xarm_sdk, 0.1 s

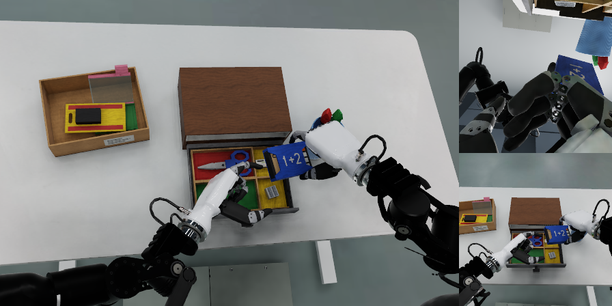R 411 -83 140, -3 57 -82, 96 25 14, 66, tips -45 108 188, -42 189 201, -49 123 148, -68 130 138, -87 137 128. L 340 0 157, 7 -100 4, 99 7 -11, 82, tips 35 92 187, 34 204 194, 43 125 148, 65 130 140, 85 134 133. Camera 136 203 911, 34 -17 -92, -4 -99 17
right.set_servo_cartesian([411.1, -83.3, 139.6, 170.2, -33.8, 110.4])
right.set_gripper_position(593)
right.move_thumb(-44.8, 108.5, 188.3)
right.move_index(-42.3, 189.5, 201.5)
right.move_middle(-49.2, 123.3, 148.4)
right.move_ring(-68.2, 129.9, 137.6)
right.move_little(-87.5, 136.5, 127.9)
left.set_servo_cartesian([340.0, 0.2, 156.8, -71.6, 83.3, -157.6])
left.set_gripper_position(736)
left.move_thumb(34.7, 92.3, 187.4)
left.move_index(34.0, 203.8, 194.3)
left.move_middle(43.3, 125.0, 147.7)
left.move_ring(64.5, 130.0, 140.3)
left.move_little(85.4, 134.0, 132.8)

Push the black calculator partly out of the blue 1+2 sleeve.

right.set_servo_cartesian([411.8, -83.7, 140.7, 170.0, -33.7, 110.4])
right.set_gripper_position(189)
right.move_thumb(-44.8, 108.4, 188.4)
right.move_little(-87.4, 136.5, 127.8)
left.set_servo_cartesian([340.5, -1.8, 157.5, -70.2, 83.4, -156.1])
left.set_gripper_position(780)
left.move_thumb(34.8, 92.5, 187.5)
left.move_index(34.3, 203.0, 194.7)
